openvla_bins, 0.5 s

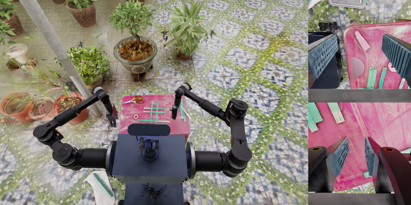R 178 125 1416, 2 54 84, 39 -78 49, 25. L -301 160 1305, 2 55 84, 2 -84 55, 64. Camera 1317, -2 -55 -84

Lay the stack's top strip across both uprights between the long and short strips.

229 120 142 132 197 235 82 128 128 128 128 128 128 199
